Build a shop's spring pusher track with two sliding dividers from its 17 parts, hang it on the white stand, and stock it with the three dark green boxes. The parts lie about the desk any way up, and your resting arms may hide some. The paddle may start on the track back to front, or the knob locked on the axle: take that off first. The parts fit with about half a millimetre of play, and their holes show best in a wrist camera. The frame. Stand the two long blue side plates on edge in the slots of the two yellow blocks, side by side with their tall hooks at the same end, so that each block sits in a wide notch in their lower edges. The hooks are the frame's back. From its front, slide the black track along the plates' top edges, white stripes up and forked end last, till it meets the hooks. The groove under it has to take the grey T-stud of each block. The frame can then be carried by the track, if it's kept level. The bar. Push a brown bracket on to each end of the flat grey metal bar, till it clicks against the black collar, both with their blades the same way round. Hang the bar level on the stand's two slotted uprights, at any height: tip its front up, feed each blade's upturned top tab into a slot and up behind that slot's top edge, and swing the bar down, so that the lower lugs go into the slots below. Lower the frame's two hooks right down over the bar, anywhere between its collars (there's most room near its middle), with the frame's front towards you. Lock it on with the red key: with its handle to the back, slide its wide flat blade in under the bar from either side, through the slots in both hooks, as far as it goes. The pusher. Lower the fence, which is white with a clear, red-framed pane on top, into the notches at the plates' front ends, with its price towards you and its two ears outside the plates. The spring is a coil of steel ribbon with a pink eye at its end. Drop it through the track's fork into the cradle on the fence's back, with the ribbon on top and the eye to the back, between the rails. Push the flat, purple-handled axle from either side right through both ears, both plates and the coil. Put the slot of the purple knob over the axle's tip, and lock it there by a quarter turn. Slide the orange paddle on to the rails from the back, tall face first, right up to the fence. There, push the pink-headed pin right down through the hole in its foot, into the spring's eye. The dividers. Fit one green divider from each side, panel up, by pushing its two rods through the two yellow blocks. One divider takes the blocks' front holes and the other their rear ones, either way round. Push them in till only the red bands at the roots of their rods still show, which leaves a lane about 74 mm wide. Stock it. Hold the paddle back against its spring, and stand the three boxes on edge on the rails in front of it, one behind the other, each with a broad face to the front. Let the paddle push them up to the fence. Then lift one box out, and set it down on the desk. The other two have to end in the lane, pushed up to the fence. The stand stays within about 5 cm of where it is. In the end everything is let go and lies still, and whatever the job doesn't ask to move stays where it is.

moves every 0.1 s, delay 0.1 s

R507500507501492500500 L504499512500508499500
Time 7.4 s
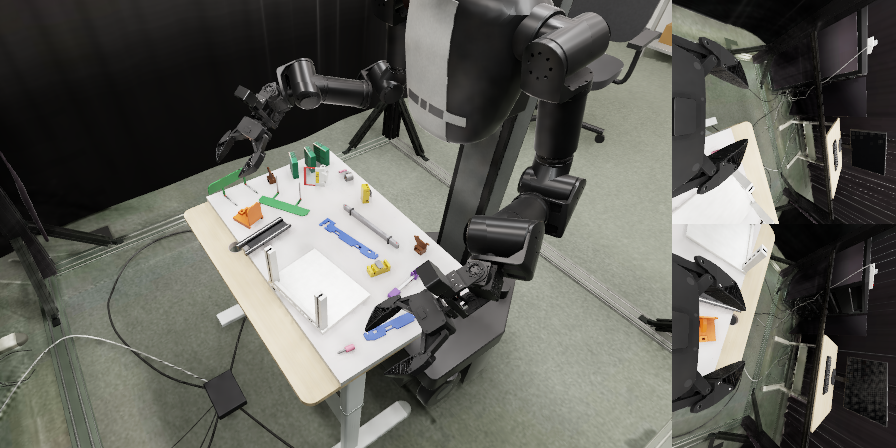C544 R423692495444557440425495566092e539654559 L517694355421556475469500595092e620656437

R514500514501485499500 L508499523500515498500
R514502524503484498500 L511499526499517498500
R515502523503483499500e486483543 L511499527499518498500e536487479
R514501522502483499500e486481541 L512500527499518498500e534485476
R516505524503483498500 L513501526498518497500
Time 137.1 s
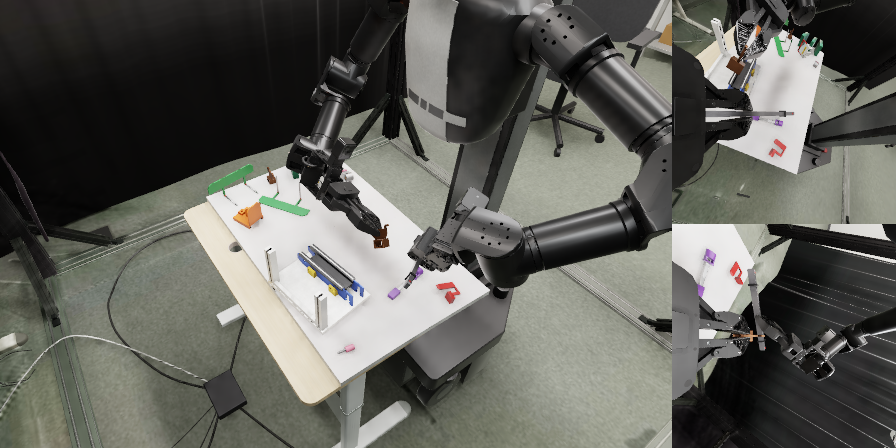C544 R526681424562509422432456441004e510649549 L550697420494584553578537450010e625606377

R492490490492500499497 L498500510502512508491
R506503503495500500497 L498500511502514509491
R509508507 L498500512502515509491
R504502501 L498499512502515510491
R501498499 L498499512502514510491e492512504
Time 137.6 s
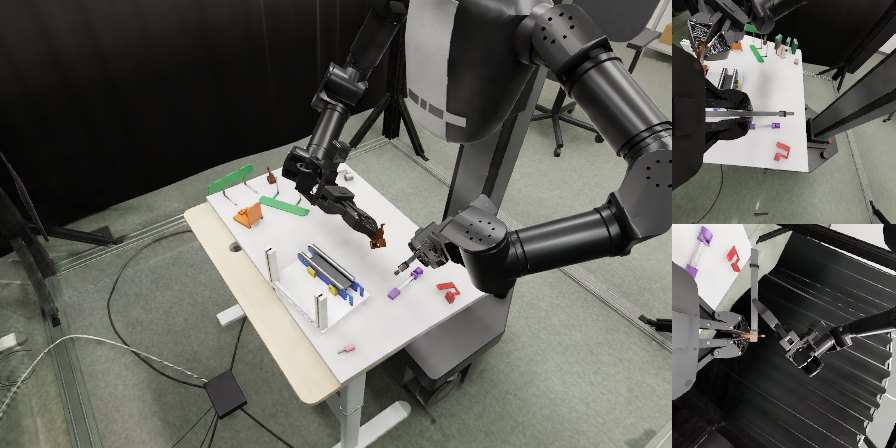C544 R525680423562503422433451445004e510649542 L550697426495582558556550434010e620610378

R501498499 L498499512502514510491e492513504
L497501517503515510491
L498503519503515510491
L498501514502508506491
L499501512501504504491
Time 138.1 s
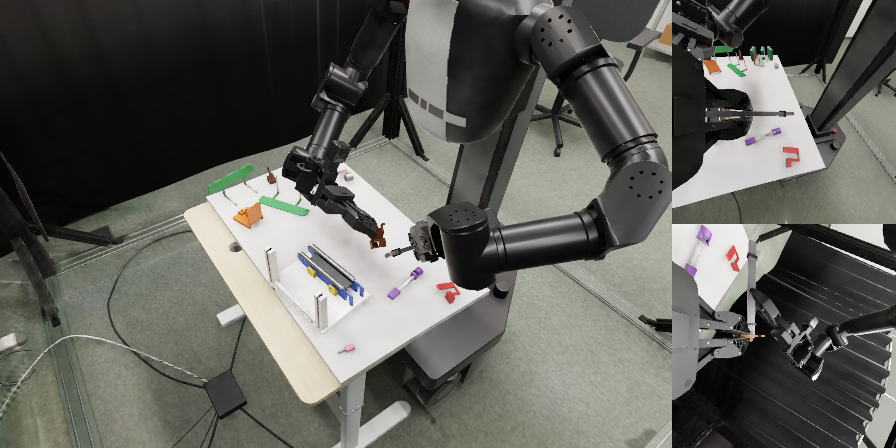C544 R525679423562503422433451445004e510649542 L549698432496579561531559425010e616615379

L499503512501504504491
L500504514501505503491
L500503512501504502491
Re494497500 L501502511502503502491
Re494497500 L501500512502504502491
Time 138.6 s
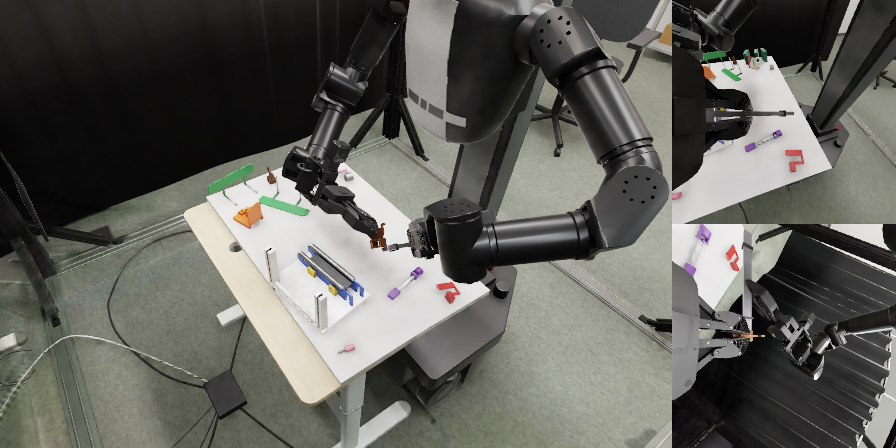C544 R525679423562502421432451445004e510649541 L549700436496579561523561424010e615618380

L500500512502504502491e497499499
L499502509501503503491e497498499
L501502505
L502500503
L502500502
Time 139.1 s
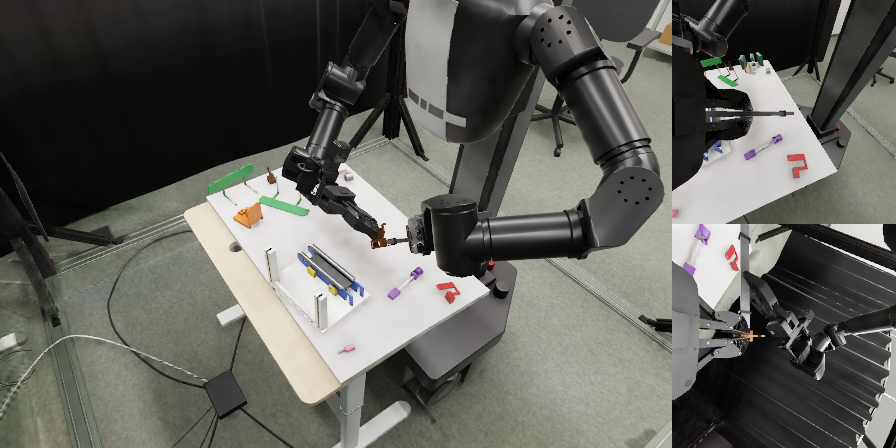C544 R526679423562502422433451445004e509649542 L548701439496578562517562424010e615618380

L502500502
L502501502
L502501502
L502501501
L502501501
L501500501
L501500502
L502501502
L502501501
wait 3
R500499500499499500497
R501500501
R502501500
R503501501
R503501501
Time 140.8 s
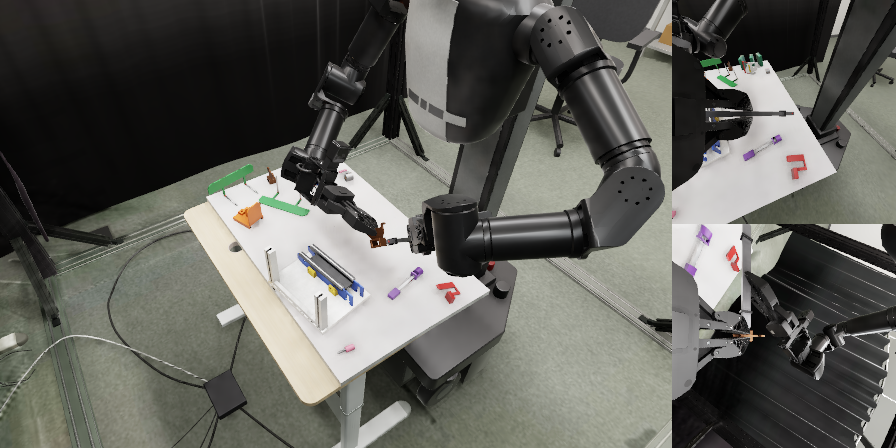C544 R525679424563502422433450445004e509649541 L549701440496578563517562424010e615618380

R504502501
R504501501
R504501502
R503501502
R503502502
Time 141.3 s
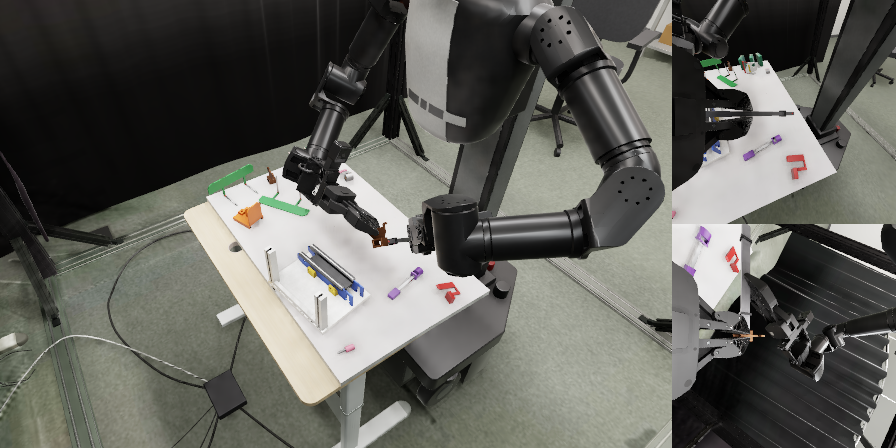C544 R526680424563502422433450445004e510649542 L549701440496578563517562424010e615618380

R503502501
R503501501
hold
hold
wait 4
R502503502
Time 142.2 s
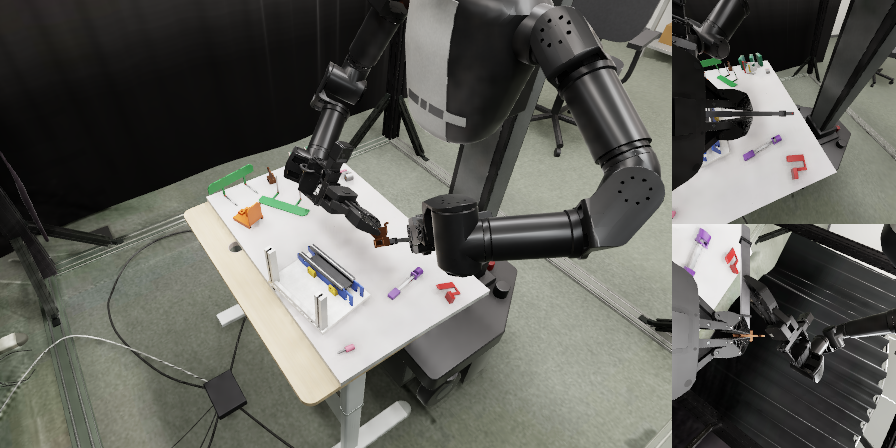C544 R527680425563502422433450445004e510649542 L549701440496578563517562424010e615618380

R505505504
R507506506
R508506507
R506505506 L498499500
R507505506 L498499499
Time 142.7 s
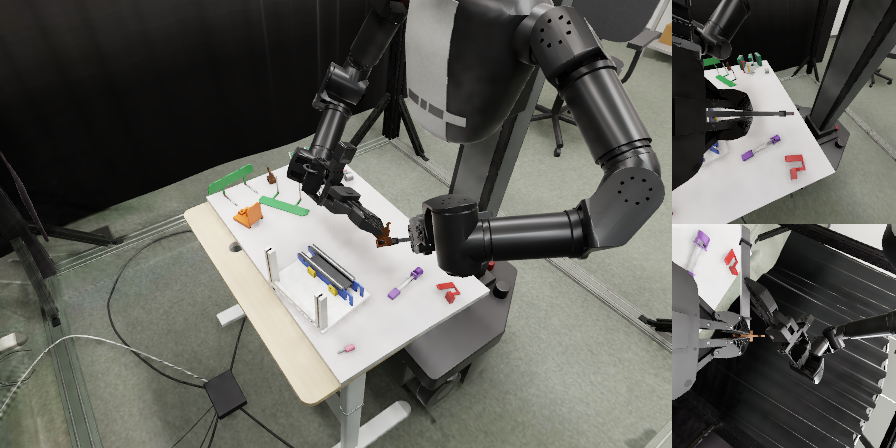C544 R529682426562501422432450445004e511650543 L550701440497578563517562424010e615618380

R506504505 L498499499
R506504505 L498499499
R506504505 L498499499
R506504505 L498499499
R506504505 L498499499
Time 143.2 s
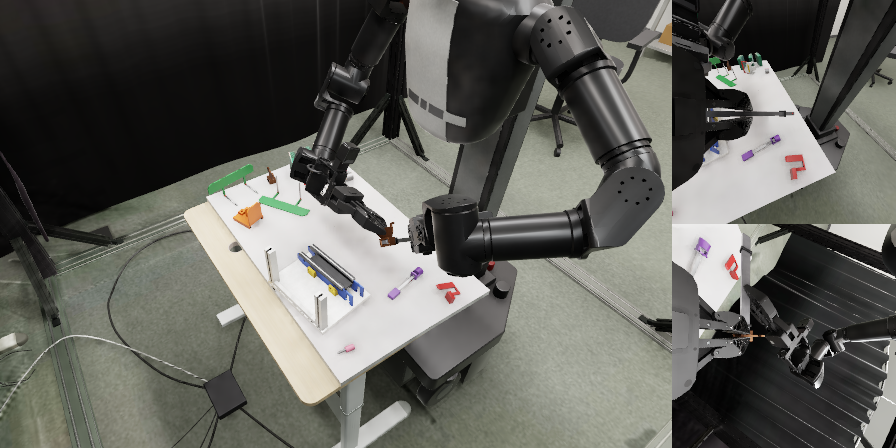C544 R531683428562502422433450445004e512650545 L549701440497578563517562424010e615618380

R504503503
R503502502
hold
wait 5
R501501501500500501514
R501501500500500501514
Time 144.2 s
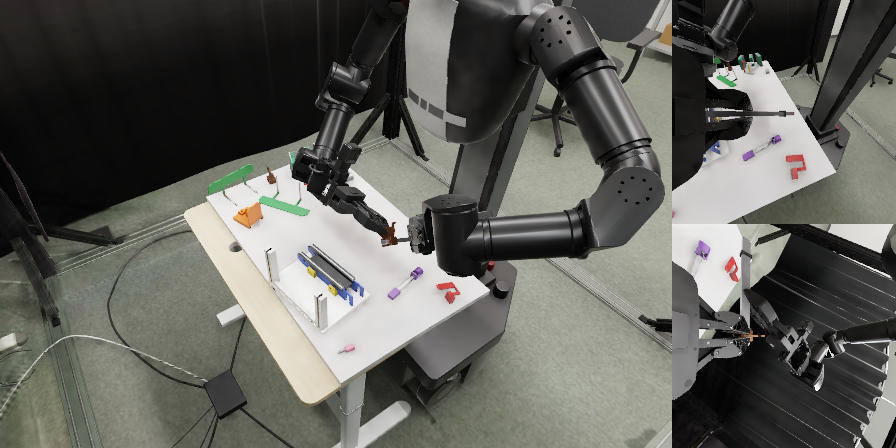C544 R532684429563502422433450445005e513650546 L549701440497578563517562424010e615618380

R501500500501500500511
hold
R498499500
R497499499
R498499499
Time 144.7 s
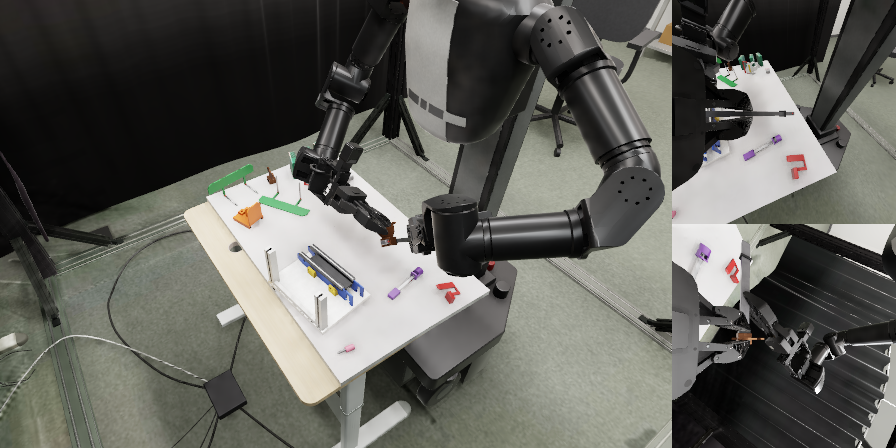C544 R533685429563502422433450444016e513650547 L549701440496578563517562424010e615618380

R489499509
R481498520
R472504523502501501500
R468508520503501501500
R473506513502502501500
R472509507504503502500
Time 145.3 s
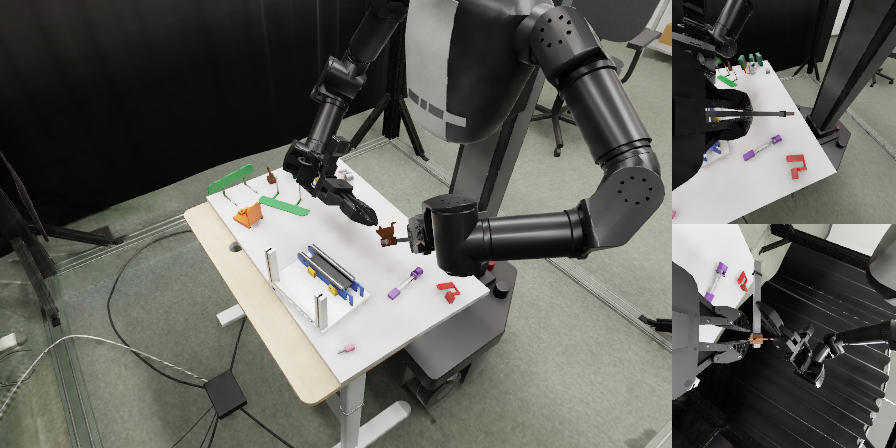C544 R523687440563505422434452443016e509648550 L549701440496578563517562424010e615618380

R469514506506502502500
R463516506508503502500
R475509503505502502500
R477507507505502502500
R472509513508503502500
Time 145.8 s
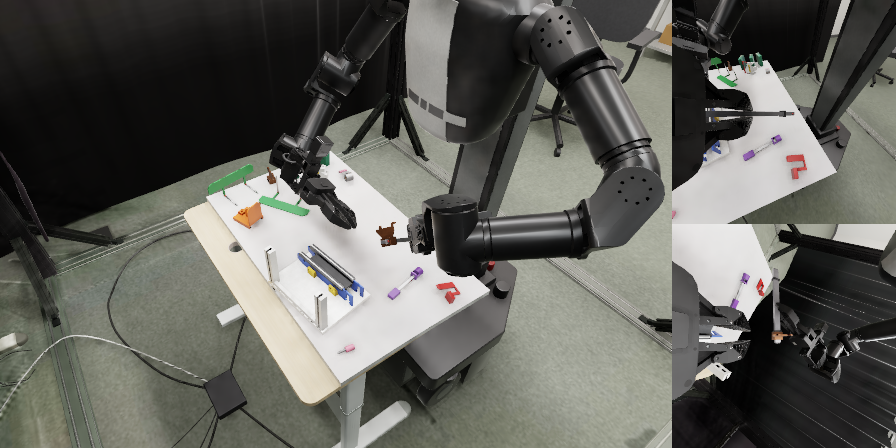C544 R512694443561515422434456440016e505646551 L549701440496578563517562424010e615618380

R466511517510504503500
R478503509505502503500
R480499512506502503500
R477499520509503503500
R473499528511504504500e495484534
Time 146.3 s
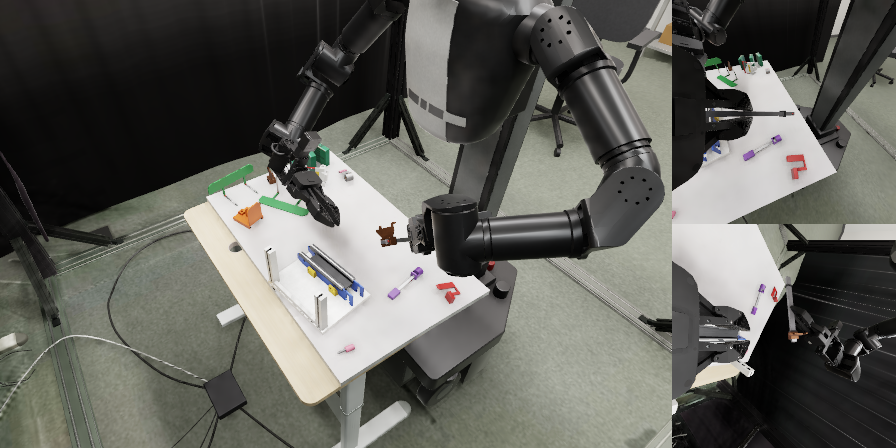C544 R500698451557530423433462436016e501641559 L549701440496578563517562424010e615618380

R485497515506503502500e500492520
R486495515505502502500
R481498523509503503500
R475497530511504504500
R477496528510504504500
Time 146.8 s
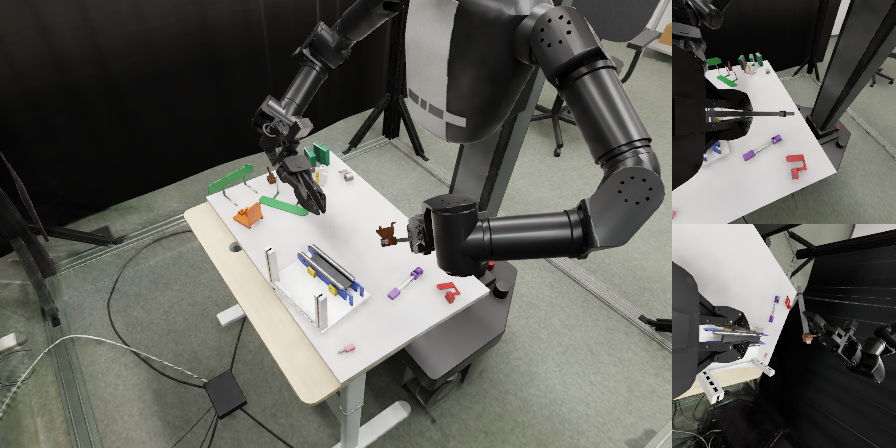C544 R491699464551546427432470433016e498633572 L549701440496578563517562424010e615618380

R478497528510504504500
R478497528511504504500
R478496528511504504500
R478496527510504504500
R478497528511504504500
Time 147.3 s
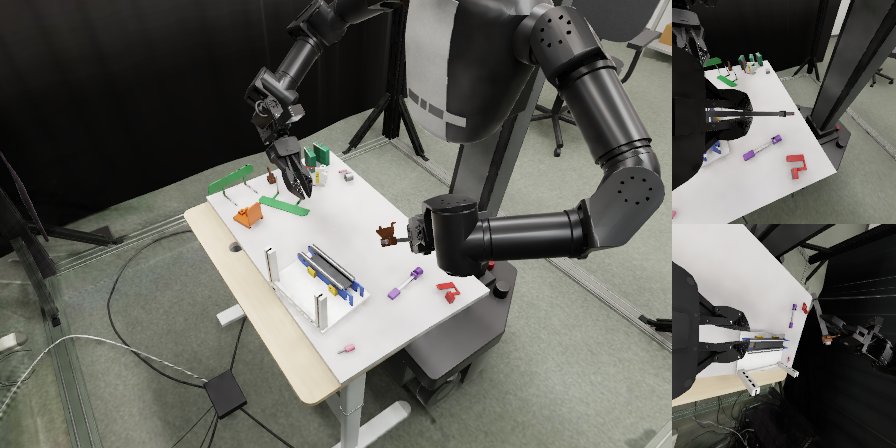C544 R479700481542565437429480433016e495620584 L549701440496578563517562424010e615618380

R478497528511504504500
R478496528510504504500e499482512
R477496528510504504500e500484511
R477497528510504504500
R477497528511504505500
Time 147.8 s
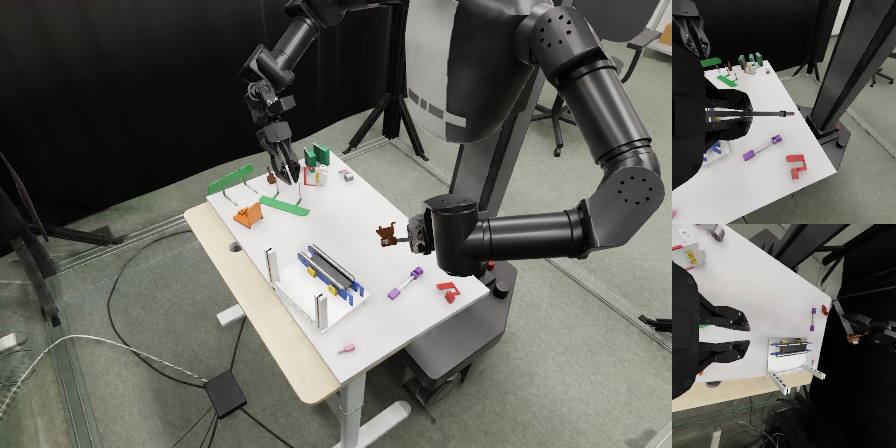C544 R470700495534578448426488434016e494611590 L549701440496578563517562424010e615618380

R478497528511504505500
R486496514505502503500
R485496515505503503500
R480498523509505504500
R476497529511505505500
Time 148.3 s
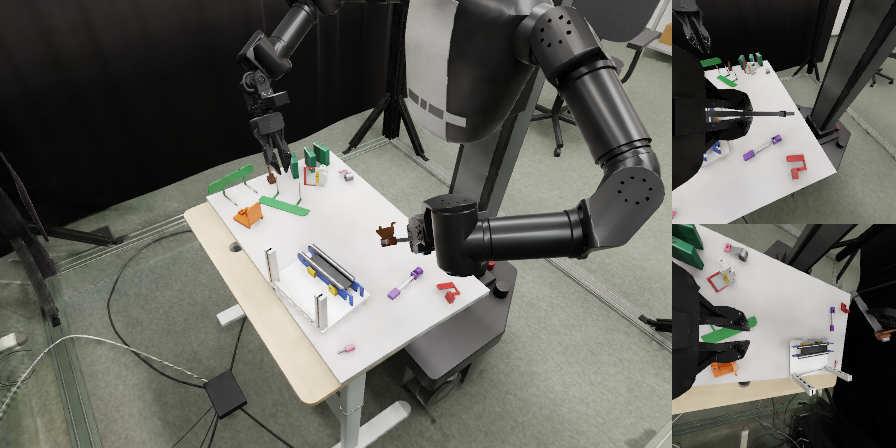C544 R462700508526588460422494437016e493604593 L549701440496578563517562424010e615618380

R478497527510504506505
R478499528510504506505
R479501527509505505500
R483508527509505505500
R487514528509504505500
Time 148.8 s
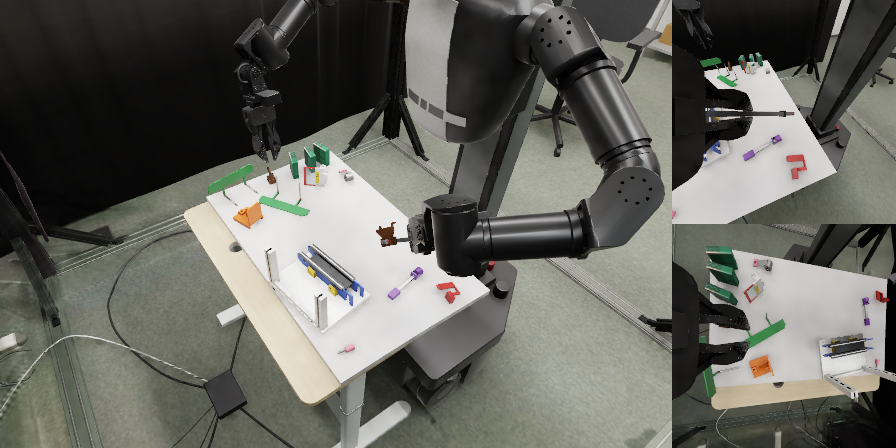C544 R451702524515596476418499443021e493598595 L549701440496578563517562424010e615618380

R490516527509504505500
R493510517506503503500
R497514514504503502500
R497522518505504503500
R499527522506504503500
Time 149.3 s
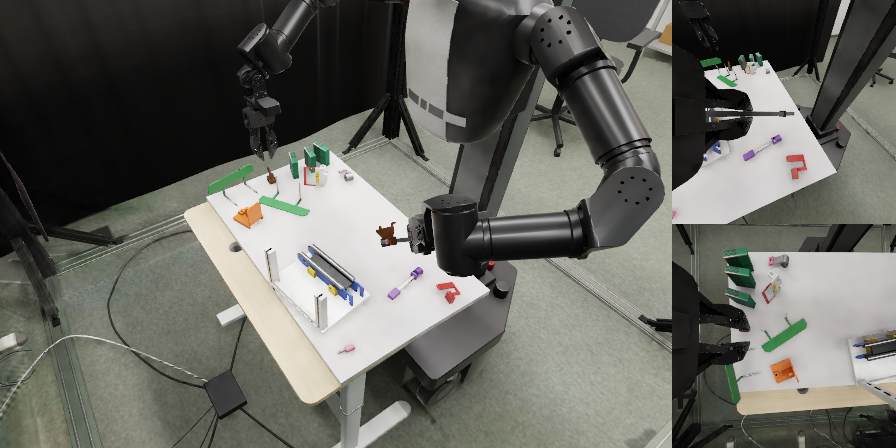C544 R447709536507599488415500448021e494599595 L549701440496578563517562424010e615618380

R500518513504502502500
R500514510503502502500
R498514509503502502500
R500514510503502502500
R500511507502502502500
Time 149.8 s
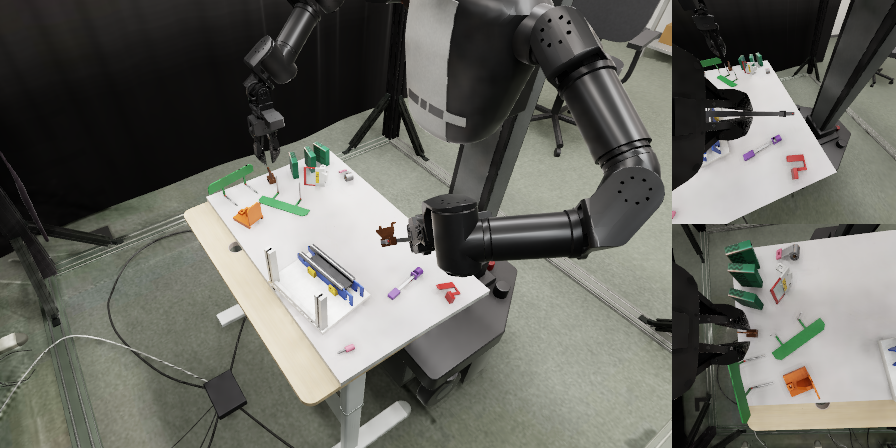C544 R446720544502600496413500451021e495603595 L549701440496578563517562424010e615618380

R500508506
R499507504501501501500
R498506504e503507499
R499506502501502501500
R499505503
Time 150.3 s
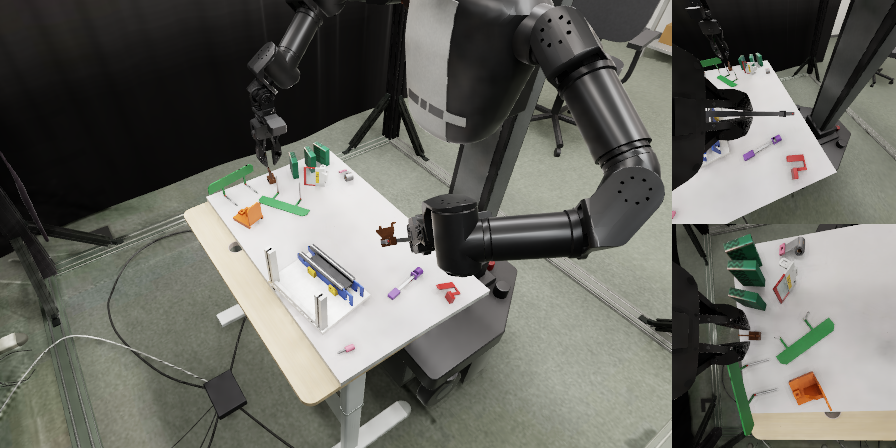C544 R447724547500600499412500452021e496606594 L549701440496578563517562424010e615618380

R499505502
R497502501
R498500499
R498499498
R498499498
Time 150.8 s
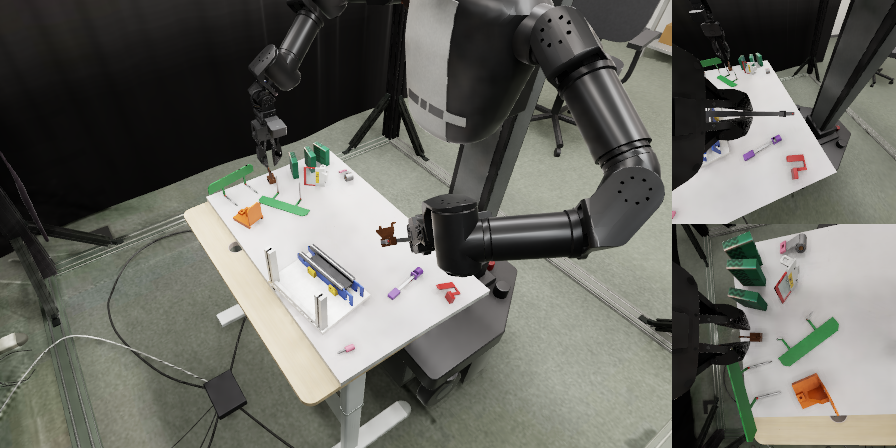C544 R447725548500600500412500453021e496607594 L549701440496578563517562424010e615618380

R498499498
R498499498
R499499498
R499500498
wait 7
R500508500
R500517500
R502520500
R502517500
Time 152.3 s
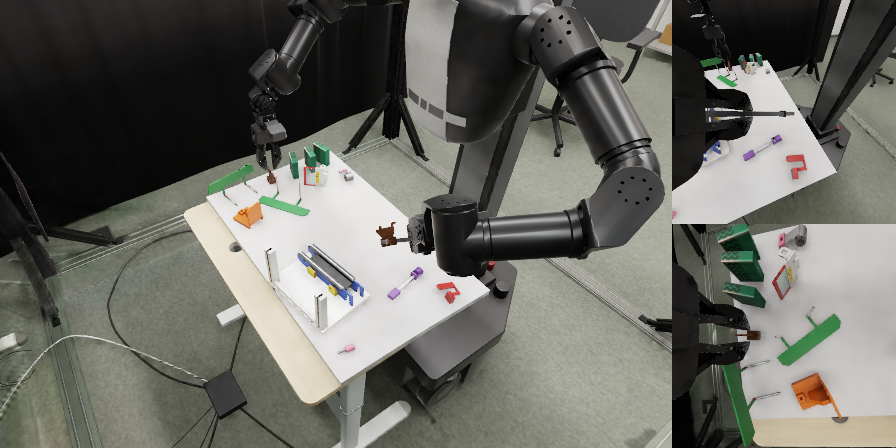C544 R446729547499600499412499453021e496610593 L549701440496578563517562424010e615618380

R500515500
R501514500
R501509501501500500479
R501503501501500500479
R501500500500500500487
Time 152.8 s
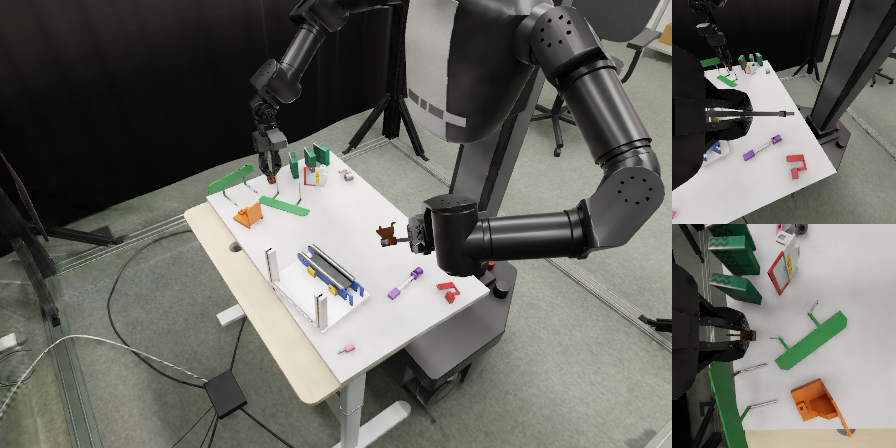C544 R446735547499600500412499453004e497614591 L549701440496578563517562424010e615618380

hold
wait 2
R501494501
R501488501
R499479501
R499474501
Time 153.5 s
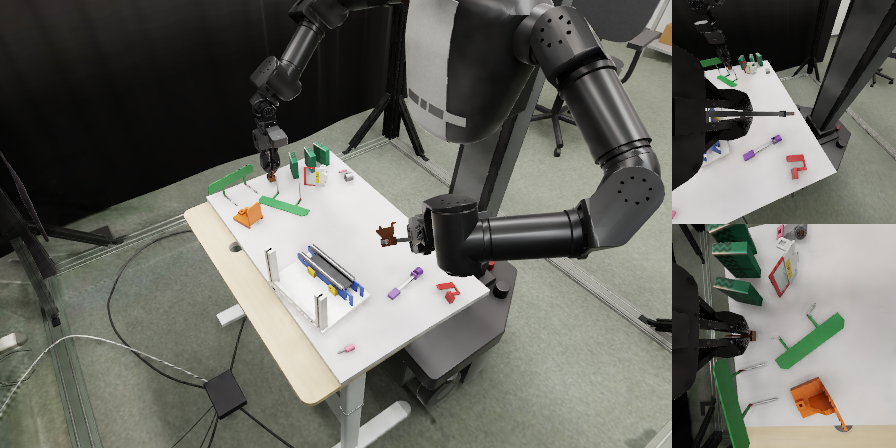C544 R447732547500600500412499453004e497613592 L549701440496578563517562424010e615618380

R499483500
R500495500
R502501500
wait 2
R514497494499495499497 L488501510504496502491
R527493487497489499497 L476502519508492503491
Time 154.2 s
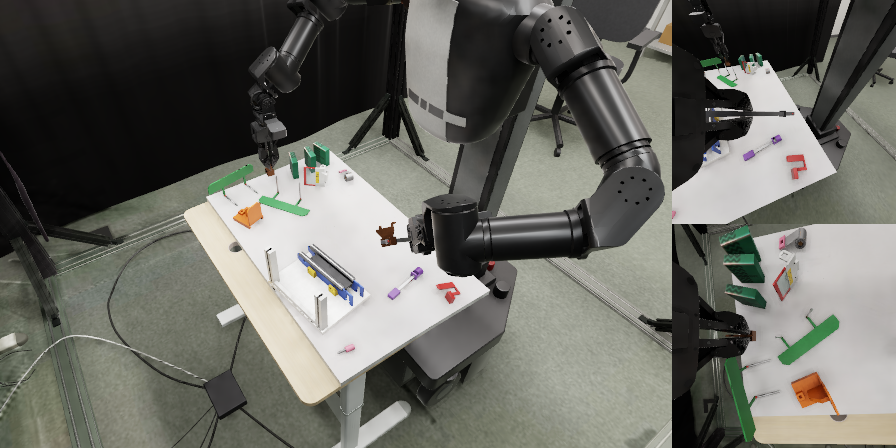C544 R448726546499600499413499451004e496607594 L547701441494576564518564425010e615619381

R526494488496489499497 L479503518507493503491
R527495489496489499497 L478503518507492503491
R530493487496487499497 L473502521508490504491
R527494488497488498497 L478502519507492503491
R526494489497489499497 L479502518507492503491
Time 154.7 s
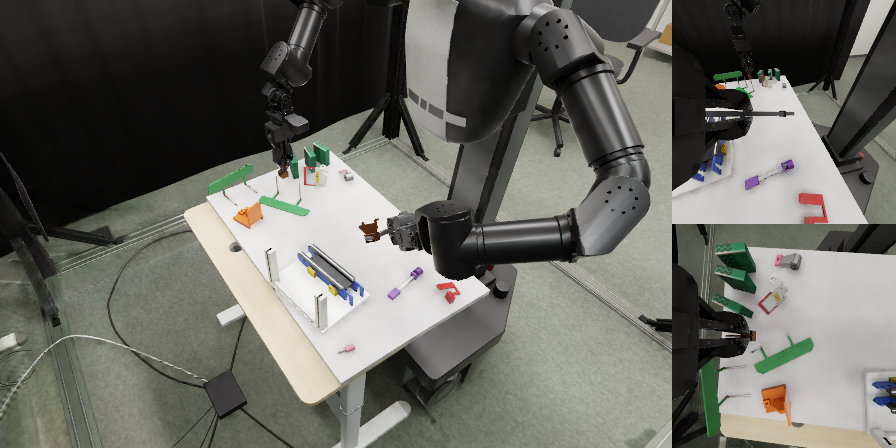C544 R461722539502600491425496434004e497600598 L535702451479566572524575438010e614625384

R529493487496487499497 L473503520508490504491
R528494489497489498497 L478502518507492503491
R526494489497489498497 L479502519507492503491
R529492486495487498497 L473502520508490504491
R526494489496490498497 L479502519507492503491
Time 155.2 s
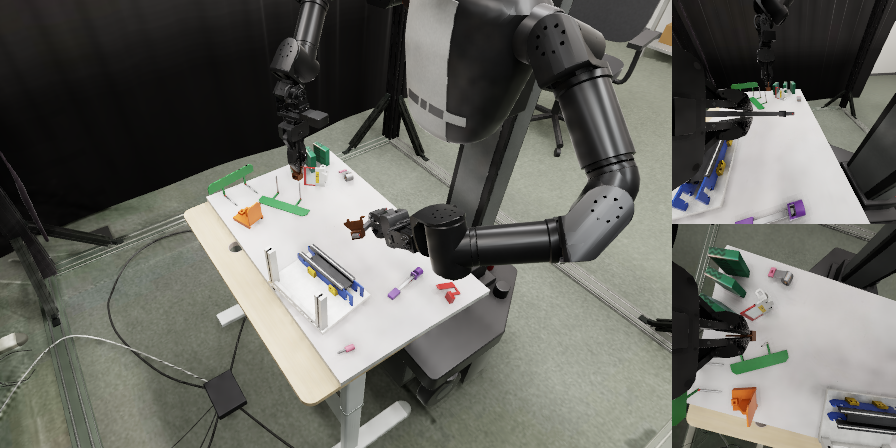C544 R473719533506599486439492421004e497596599 L523703459464556575528583451010e614631389

R526494490497490498497 L478503519506492503491
R530492486495487498497 L473503520507490504491
R526494488496489498497 L478501519507492503491
R525494489497490498497 L479502519506492503491
R529492486495488498497 L473502520507489504491
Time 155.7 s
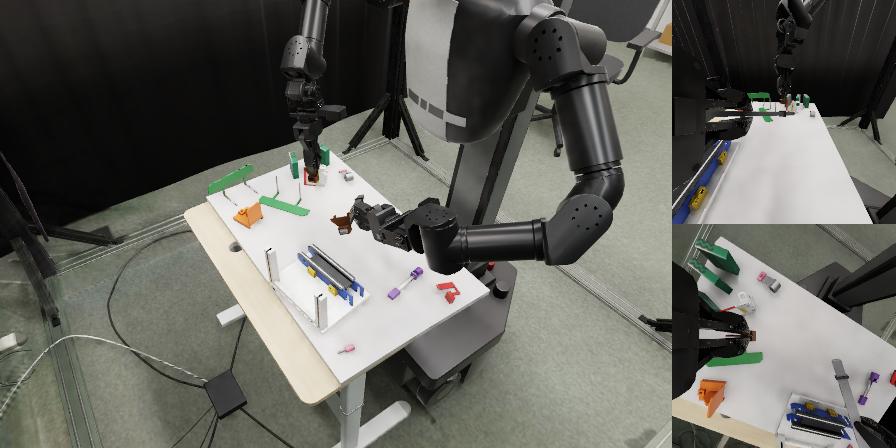C544 R486715526512597480455488411004e497593599 L511704469450545574529589466010e614638396

R527494488496489498497 L479501520507492503491
R526494490496489497497 L491501511503497501491
R530492485495487496497 L497501501e501504506
R525494487496490497497 Le502503504
R522494486496491498497
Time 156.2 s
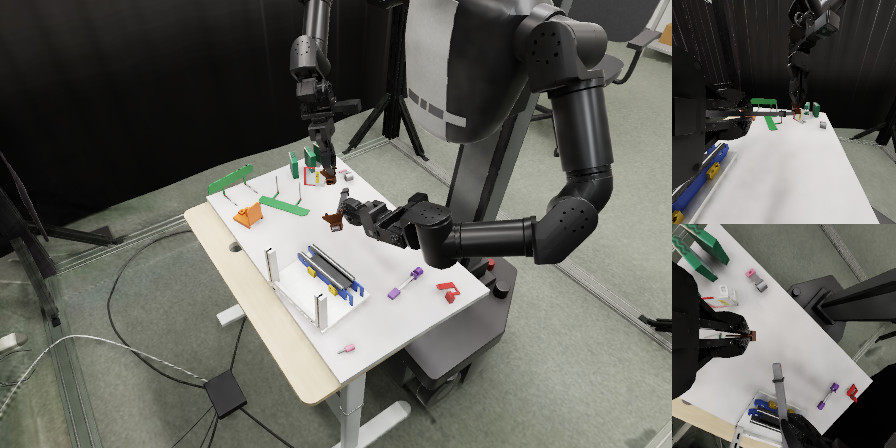C544 R501712519522594476476481405004e497594599 L505705474442538572528592474010e613643402

R522493486496491498497
R522493486496492498497
R515495490497493499497
R508496489498496499497
R502496488
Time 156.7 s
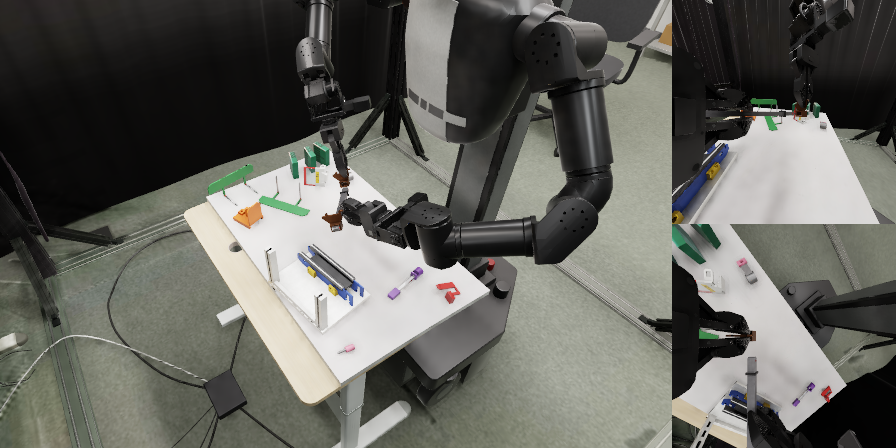C544 R510709514528593474487477404004e497597599 L504704474442538572528592474010e613644403

R500496488
R499497489
R499497490
R499497491
R499497491499499500497
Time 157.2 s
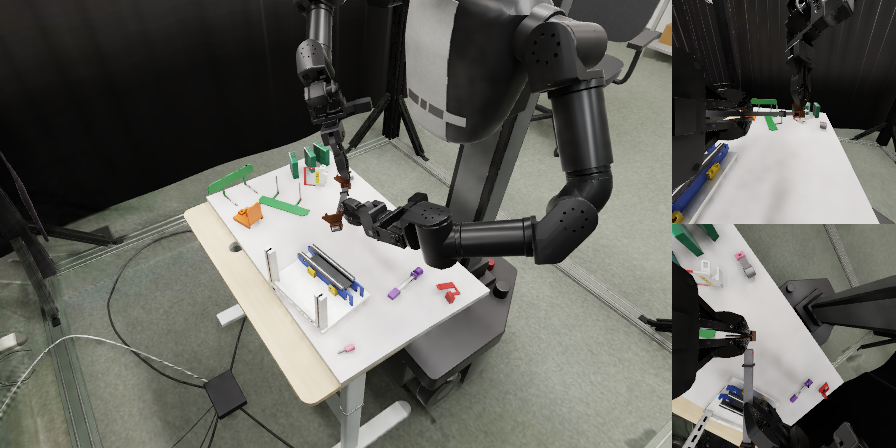C544 R510708510528592474487477404004e497601598 L504704474442538572528592474010e613644403

R499497491
R498498495
R498499498
hold
hold
